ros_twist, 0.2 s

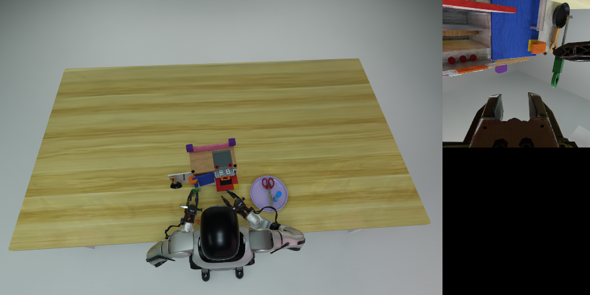R 222 -27 198, 70 72 6, -71 70 -6, 27. L 248 116 169, 95 -21 21, 16 96 23, 15. Camera -110 -7 1299, 46 -1 -89, -4 -100 -1

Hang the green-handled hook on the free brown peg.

right_twist: {linear: {x: 0.000, y: 0.000, z: 0.000}, angular: {x: 0.00, y: 0.00, z: 0.00}}
right_gripper: {position: 0.028}
left_twist: {linear: {x: 0.017, y: 0.078, z: -0.044}, angular: {x: -0.45, y: 0.26, z: 0.53}}
left_gripper: {position: 0.000}
